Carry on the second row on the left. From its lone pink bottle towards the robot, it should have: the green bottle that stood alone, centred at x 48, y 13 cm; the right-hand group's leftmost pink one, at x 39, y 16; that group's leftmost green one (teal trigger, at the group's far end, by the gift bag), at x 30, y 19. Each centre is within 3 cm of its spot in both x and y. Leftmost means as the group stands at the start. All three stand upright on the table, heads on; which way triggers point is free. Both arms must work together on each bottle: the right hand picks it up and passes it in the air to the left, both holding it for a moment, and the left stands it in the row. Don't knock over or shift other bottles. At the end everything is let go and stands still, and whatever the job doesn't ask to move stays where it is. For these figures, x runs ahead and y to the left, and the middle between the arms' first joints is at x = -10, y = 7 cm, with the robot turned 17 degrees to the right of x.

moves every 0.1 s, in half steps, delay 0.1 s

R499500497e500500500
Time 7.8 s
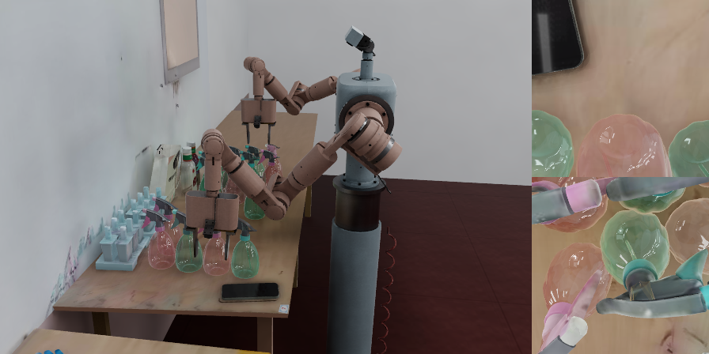C520 R489662807500600499401500513082e530627838 L457687598495600497401495511083e505656618

R493500496499504502500e500498500
R485498487500506506500e496494499
R477496478501508509500e494488498
R472494470501510511500e491484495
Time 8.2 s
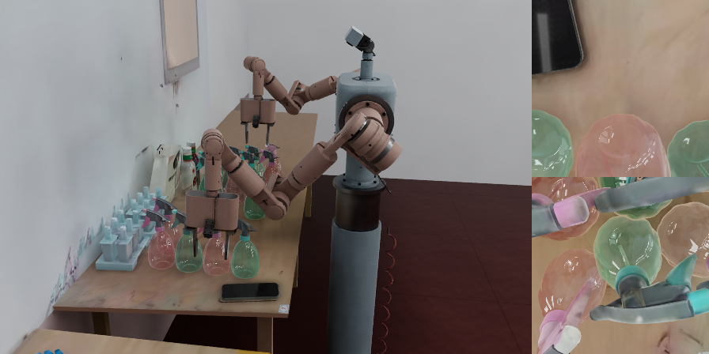C520 R486661804496600499402496518082e528626837 L457687598495600497401495511083e505656618

R466490462500510513500e489482495
R462488453497512516500e487478494
R460486446497514518500e488476492
R462484440497514518500e484472491
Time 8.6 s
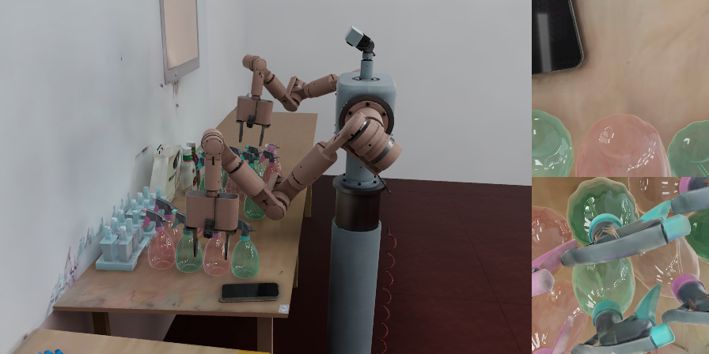C520 R478658794484599499405485528082e526621835 L457687598495600497401495511083e505656618

R463482432494516519500e484468491
R467480425490516518500e484464491
R472480422488514517500e485462489
R477482418488516517500e485460489
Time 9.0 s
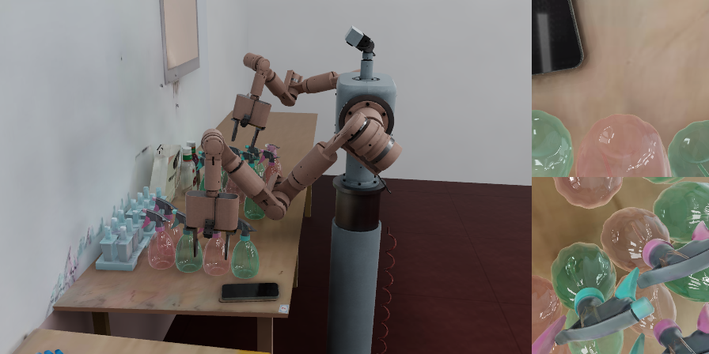C520 R471654779470595495412475541082e523614833 L457687598495600497401495511083e505656618

R484484416487516515500e485458489
R490486417484514512500e487458490
R498488418482514509500e488456490
R506492420482514509500e490454491
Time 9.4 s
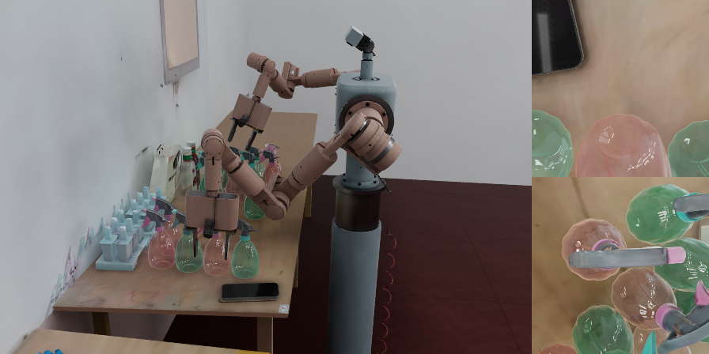C520 R469651760460591488421473556082e520606830 L457687598495600497401495511083e505656618

R513496424481514507500e492454491
R518502430482514503500e493454489
R521504438484514499500e495454490
R525506445484514499500e497456491
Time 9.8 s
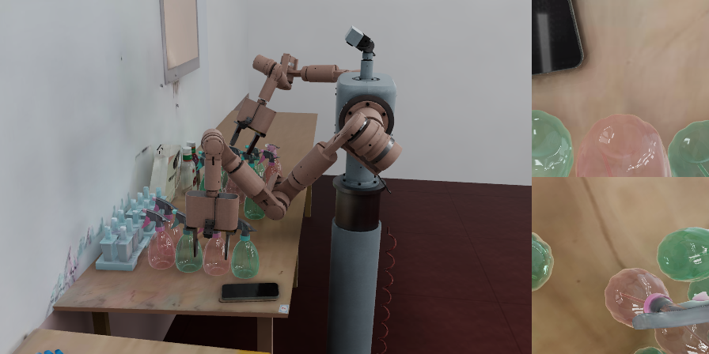C520 R473651745456588480429480568082e518597828 L457687598495600497401495511083e505656618

R529510453484514497500e498458493
R529514461485512495500e500462494
R528514469487512494500e502464494
R527514475490512493500e500466494
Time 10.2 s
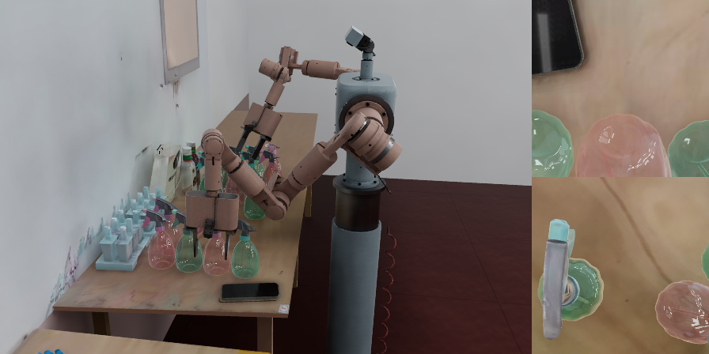C520 R479653735456586474436491577082e518588826 L457687598495600497401495511083e505656618

R523514480491510495500e502470494
R521512486491510495500e503476497
R518510491494508494500e503480499
R510508495495506496500e503486499
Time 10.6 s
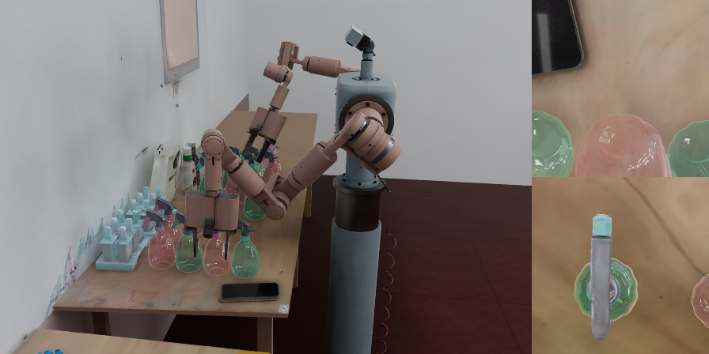C520 R484655732458586472442498581082e518583825 L457687598495600497401495511083e505656618

R504506499e502492501
R501504503e502498501
hold
hold
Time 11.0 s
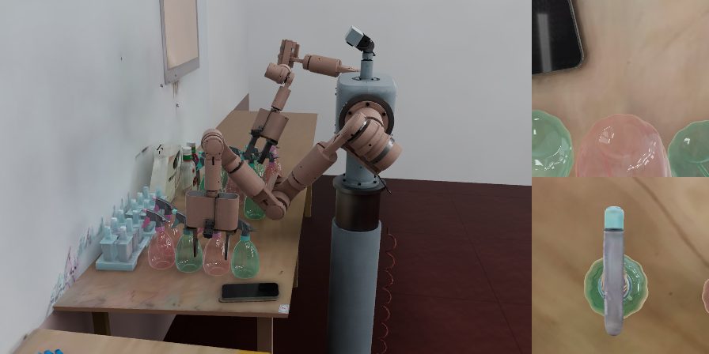C520 R485656731458586471442499582082e518582824 L457687598495600497401495511083e504655618

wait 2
R502512501501502498474 L496490501503504499462
R503524499501500498474 L491480501504506499462
R504528499500500500489 L487474500504506499484
R504530501e501498498 L487474500504508499495
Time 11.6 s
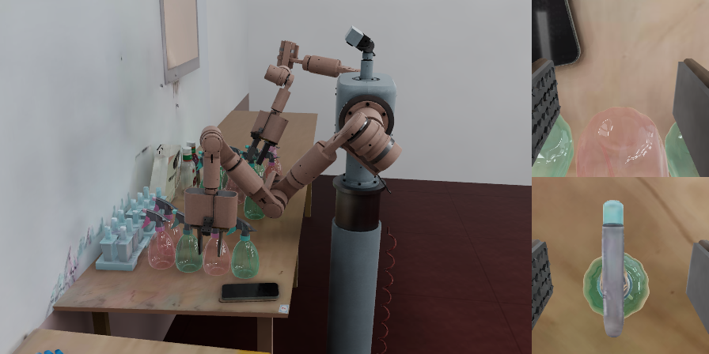C520 R485659731458586472443500582058e517583824 L456684599495600499401495515047e502653617

R506530500e501492498 L485472500504508499500
R504528501 L485474500504508499500
R504528501 L487474500504508499500
R504530499 L487474500504506499500
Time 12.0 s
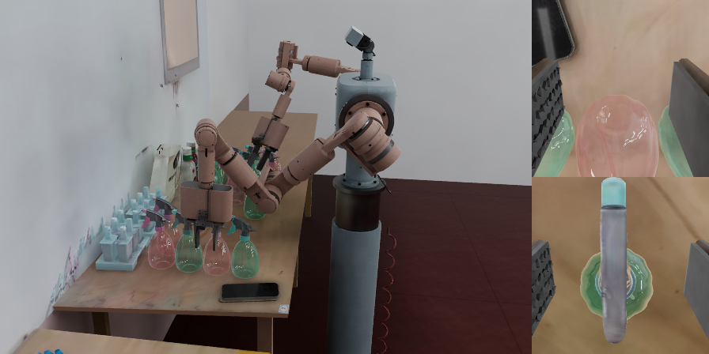C520 R486665731458586472443500582057e517583824 L453679599496600503402495521045e498649616

R504520499 L491482501
R502518501 L491482501503506499500
R499522502 L489476501504508499500
R500526500 L487472500504508499500
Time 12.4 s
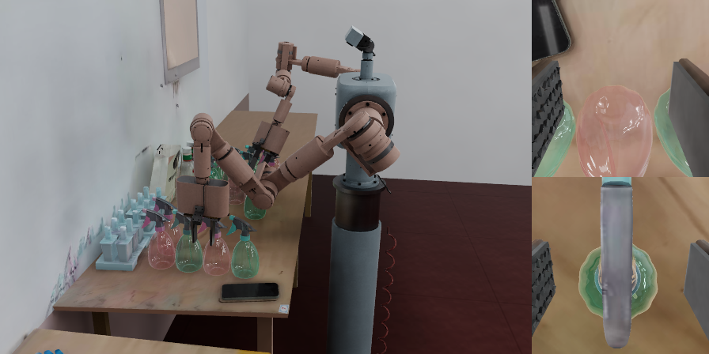C520 R486669731458586472443499582057e517584823 L451675600497600506403496525045e495644614

R500528500e496494492 L487472500504508499500
R500528500e497490491 L487472500504508499500
R499524502 L485472500504508499500
R502526501 L487474500505508497500
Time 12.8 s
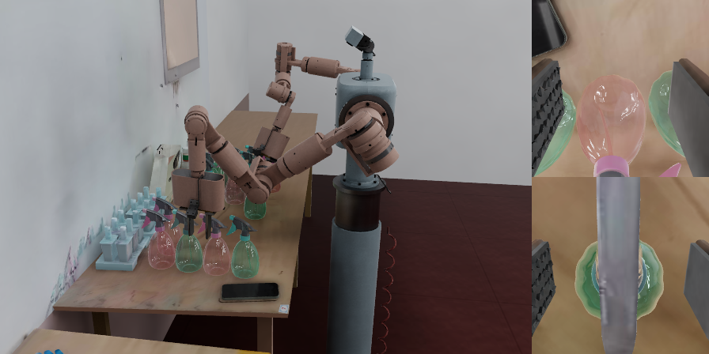C520 R486675731458586471443500582057e516585822 L448669600498600509405496531045e491639612

R500524500 L487474500504506499500
R500514500500500500460e498496493 L492484500
R500504500500500500460e499488496 L497496501
R500500500500500500466
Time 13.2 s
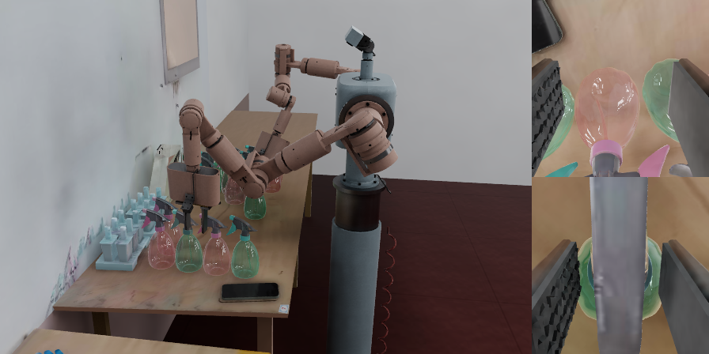C520 R487678731458586471443500582026e516586821 L447666600499599511406495534045e489636611

R500500500500500500475
R500500500500500500475
R500500500500500500475
R501488498 L496488501503504499500
R502476494 L489478501505508497500
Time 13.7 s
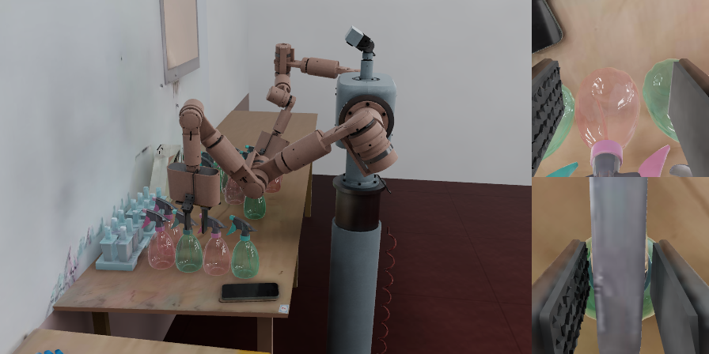C520 R487678731458586472443500582026e516584821 L447666600500599511406496535045e488634611

R500472494 L485472500504508499500
R500470494 L487472500504508499500
R500472494e505458489 L487472500504508499500
R500470494e506454487 L487472500504508499500
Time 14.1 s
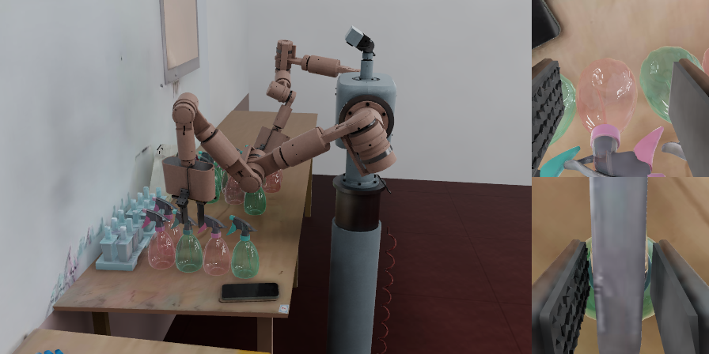C520 R487672730459586471443500582026e516580820 L444660601501599515409495540045e486629609

R499470496 L487472500504508499500
R499474496 L487474500504506499500
R499486496 L494486500
R499496497e501488496 L498496499
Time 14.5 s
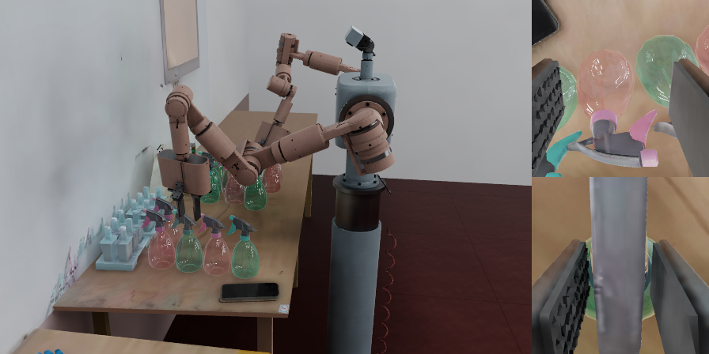C520 R487667729458586471443500582026e517574819 L442656601503598517410495544045e484624607

Re501490496
hold
hold
hold
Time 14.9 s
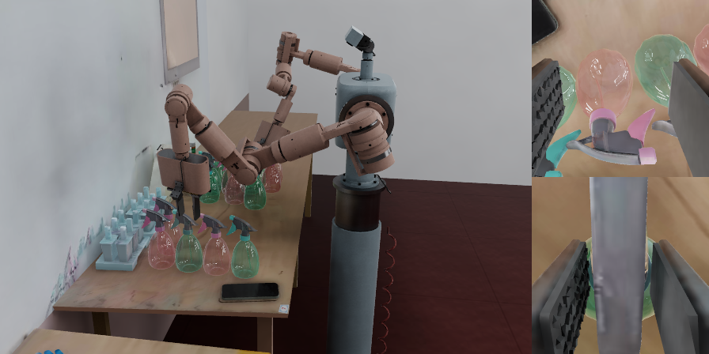C520 R487667729458586471443500582026e516574815 L442656601503598517410495544045e484624607

R493498481e489508480
R480496429503500503490e466532429
R479492366503502505490e447562368
R502490327499504502490e450580336
R528492337497504495490e471578344
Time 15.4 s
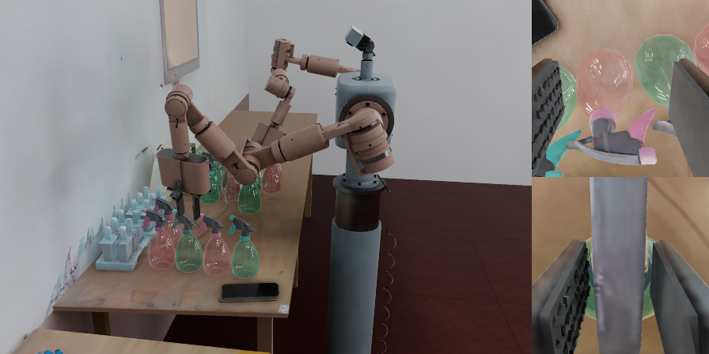C520 R483665707455585474446497584026e510582799 L442656601503598517410495544045e484624607

R533496387496502492490e490554392
R520500450e498524453
R506500487
hold
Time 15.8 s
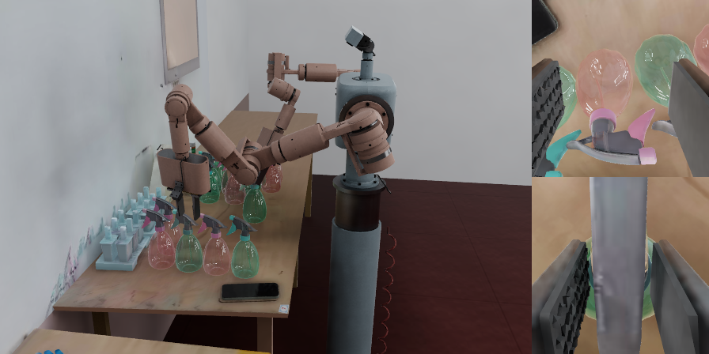C520 R487664692457586473446500584026e508590783 L442656601503598517410495544045e484624607

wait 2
L497498503500502500500e498498499
L487492515499506502500e498496499
L478486531500508506500e497492503
L468480549501512511500e498492506
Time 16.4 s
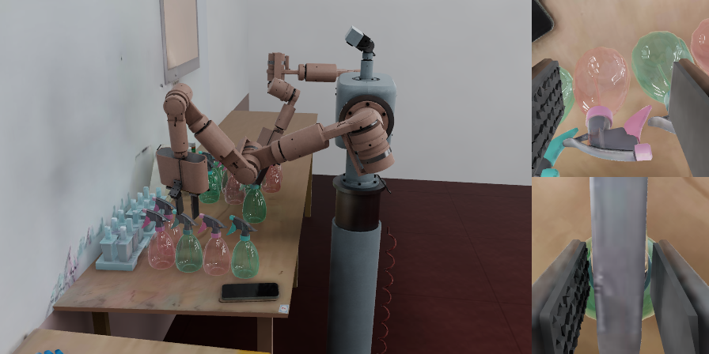C520 R487664692457586473446500584026e508590783 L440654603502598517412493547045e483622607

L464474568500516513500e496488507
L465470585500520513500e495484509
L472470602502524513500e495482511
L484472619503526509500e496482513
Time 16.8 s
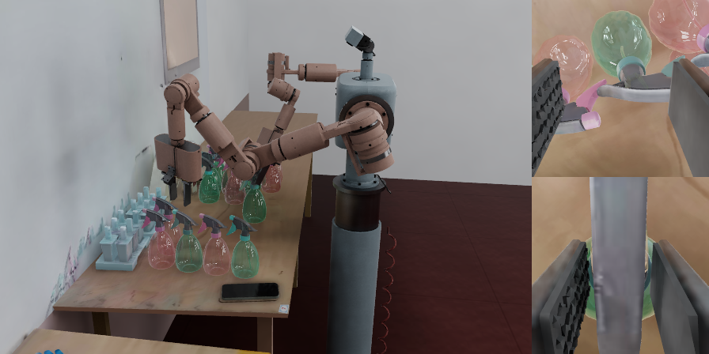C520 R487664692457586473446500584026e508590783 L433649620495598518420485558045e482619609

L500476628505526506500e495478515
L517480635503528503500e495478515
L538486635503528499500e495476517
L557494633502526492500e497476518
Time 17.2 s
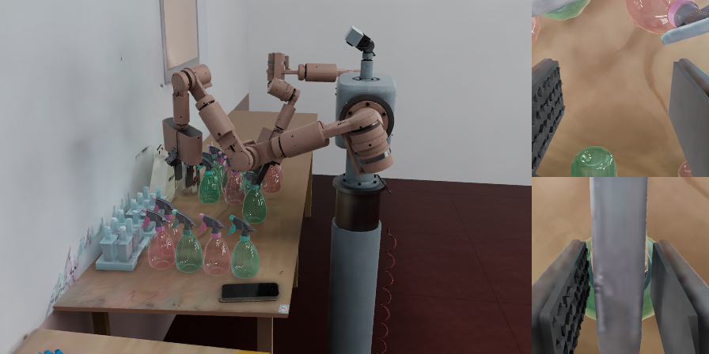C520 R487664692457586473446500584026e508590783 L435644648497597522432481571045e481615612

L571502623502522488500e497478518
L584508608500520485500e498480518
L592512594498518485500e498482518
L593516579497516482500e499482516
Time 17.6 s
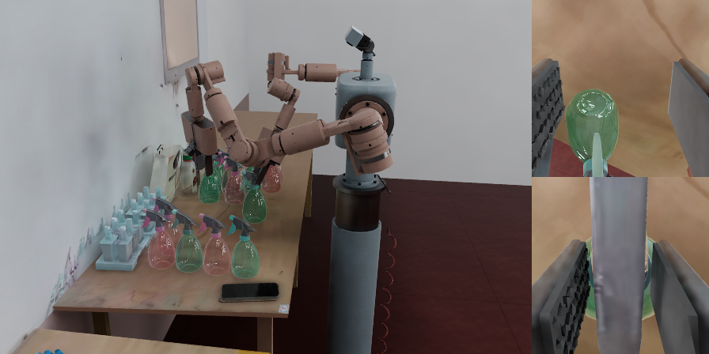C520 R487664692457586473446500584026e508590783 L452646672510597523441487580045e481611615

L590518561495512482500e501484517
L580516546495508484500e502486515
L567514533494506486500e500488513
L550510522495504490500e501490511
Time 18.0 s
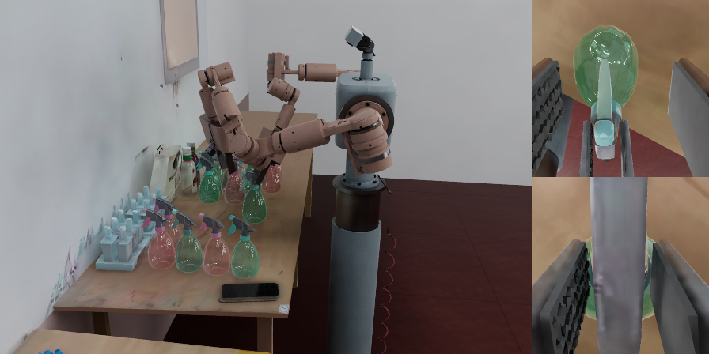C520 R487664692457586473446500584026e508590783 L469649682523596518446497584045e481608618

L529506513497502495500e500494506
L511502505e499498502
hold
hold
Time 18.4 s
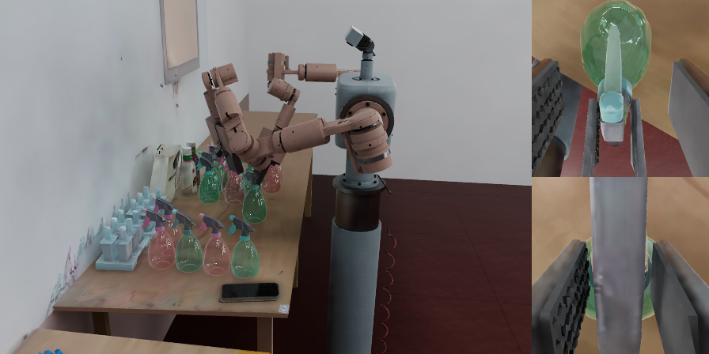C520 R487664692457586473446500584026e508590783 L472650684525595517446499584045e481608619

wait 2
L516516509e503512503
L546544527e506540506
L556550530e510546507
L533528515e506526506
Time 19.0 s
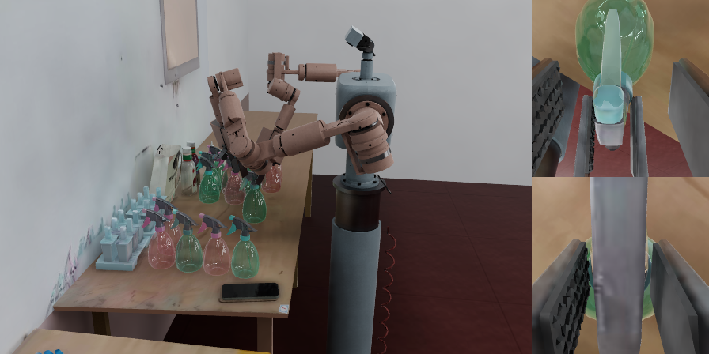C520 R487664692457586473446500584026e508590783 L479657688525595517445500584045e482611619

L510508503
hold
hold
hold
L500500500500500500462
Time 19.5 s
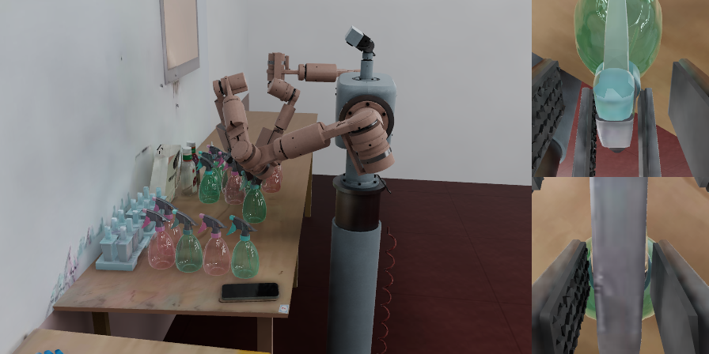C520 R487664692457586473446500584026e508590783 L481657688526595517446500584045e482614620

L500500500500500500462
L500500500500500500486
L500500500500500500494
L500500500500500500494
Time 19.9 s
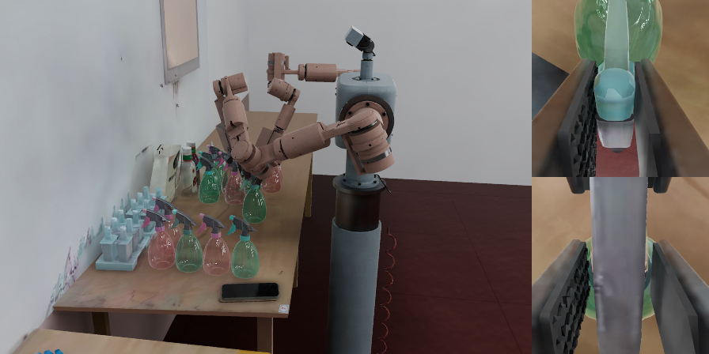C520 R487664692457586473446500584026e508590783 L481657688526595517446500584014e482614620

L500500500500500500494
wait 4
R500500500500500500540
R500500500500500500540
R500500500500500500533
R500500500500500500508
hold
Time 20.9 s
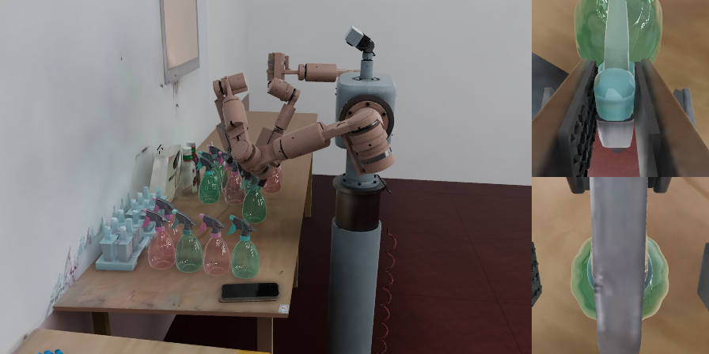C520 R487664692457586473446500584072e508590783 L481657688526595517446500584014e482614620

hold
hold
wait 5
L471502487500492500490e497502491
L399510448502470501490e493512460
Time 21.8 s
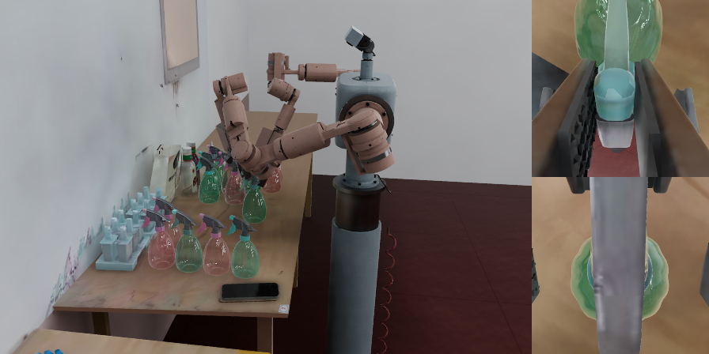C520 R487664692457586473446500584072e508590783 L479657688525595518445499584014e482615616

L331522391504448501490e490522426
L312536337500436500490e492526405
L342540321497440497490e496522411
L406530366497460497490e500514439
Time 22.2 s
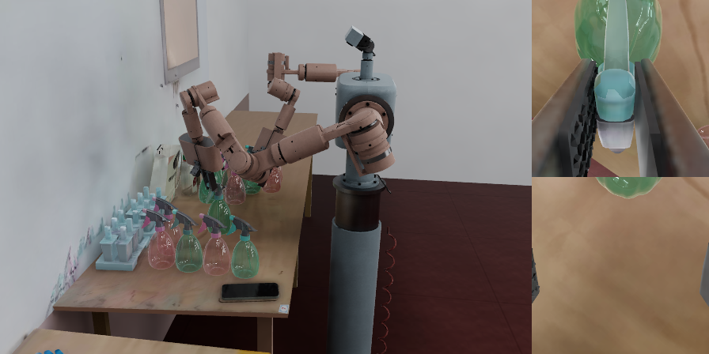C520 R487664692457586473446500584072e508590783 L444663660516595527417498556014e481618605

L464514441499482497490e500508473
L493504487
hold
hold
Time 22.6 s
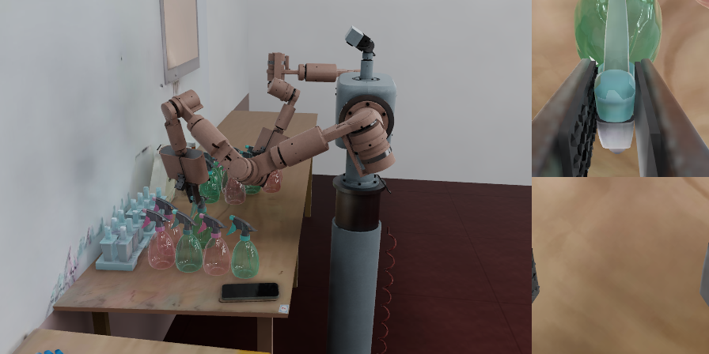C520 R487664692457586473446500584072e508590784 L440665651515595527413500549014e480620600

hold
R488498517500508500500e500502508
R456494568501530498500e500506534
R423488633501556498500e501514565
R405484692501578498500e505520592
R411482732501590498500e511522606
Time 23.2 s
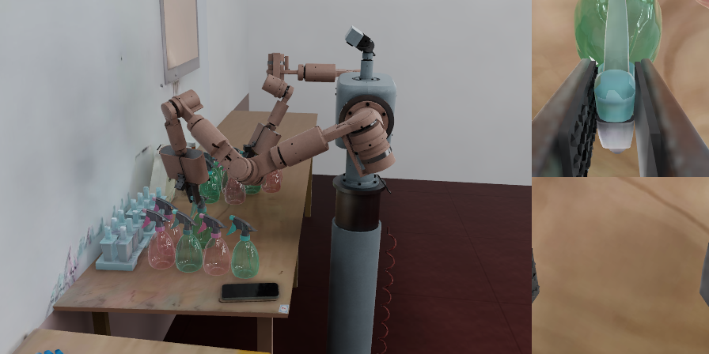C520 R473662717452587490481500598072e508592794 L440665651515595527413500549014e480620600

R434482747500594500500e519522608
R461484733501586503500e524520599
R485486690504570501500e524516579
R499492617502542501500e517510547
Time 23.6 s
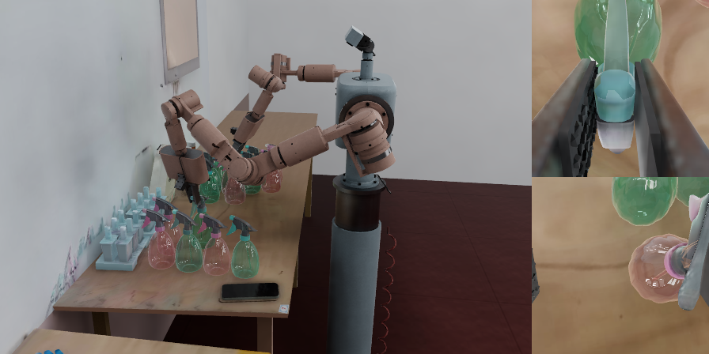C520 R464658764454586522542500591072e511596812 L440665651515595527413500549014e480620600

R500498546500516500500e508504521
R499500510
hold
hold
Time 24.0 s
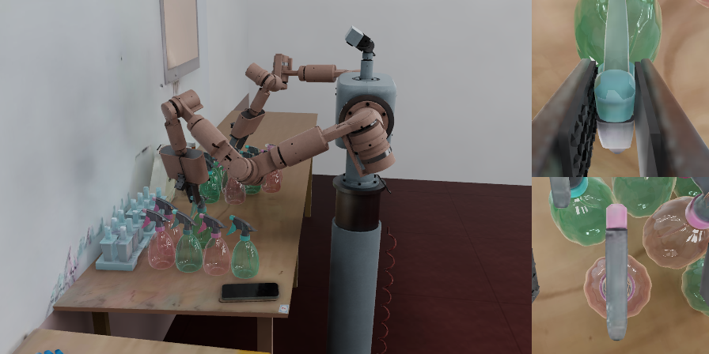C520 R464658770456586525549500587072e513597817 L440665651515595527413500549014e480620600

hold
R503512499500500500484 L497504497
R503524499500500500484 L494508494
R503530497500500500493 L492512493
R505530497 L491512495
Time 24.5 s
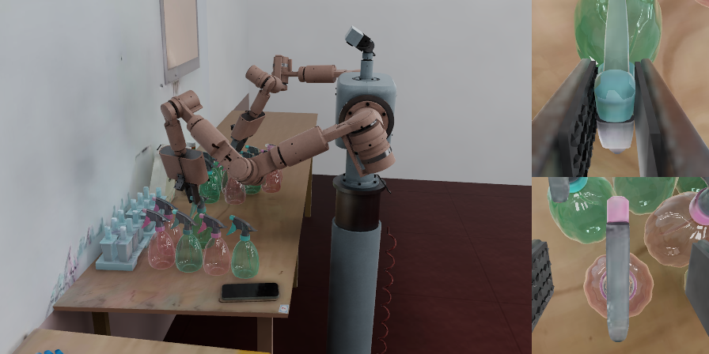C520 R464662769456586524549500587058e513599817 L439666651515595527413499550014e480620599

R505528497 L492512493
R503530497 L492512493
R503530497 L492512493
R505530497e500504500 L492512493
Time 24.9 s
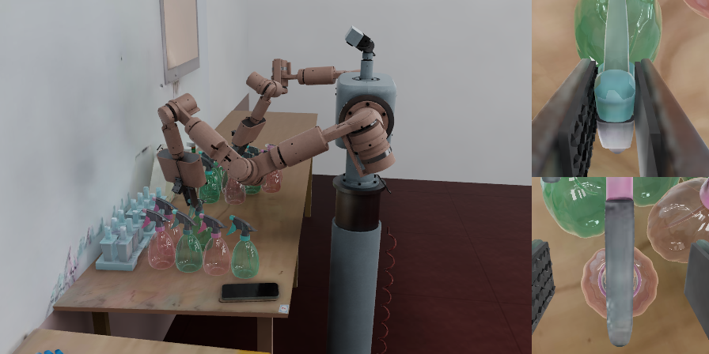C520 R465667769456586524549500587058e513602816 L437668650515595528413499550014e480620599

R503520497e500494500 L494506494
R503520499 L499504497
R500524500 L500504500e503510509
R500528500 L498506499e503510509
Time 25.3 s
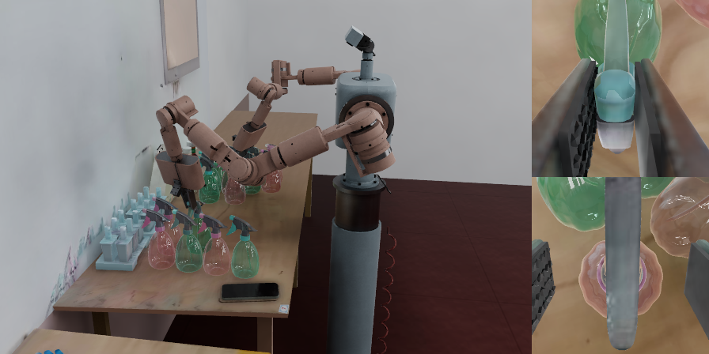C520 R465672768456586524548500587058e513603816 L436670649515595527413499549014e481620599

R500530500 L501506503
R500530500 L502504501
R502524501 L500504500
R502512501500500500460 L500502500500500500521
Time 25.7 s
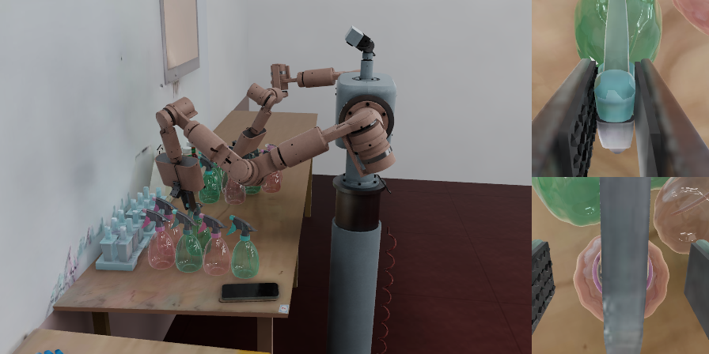C520 R465678768456586524548500587058e513606816 L436671649515595527413500549014e481621600

R500504500500500500460 L500500500500500500521
R500500500500500500466 L500500500500500500510
R500500500500500500476e500490500
R500500500500500500476
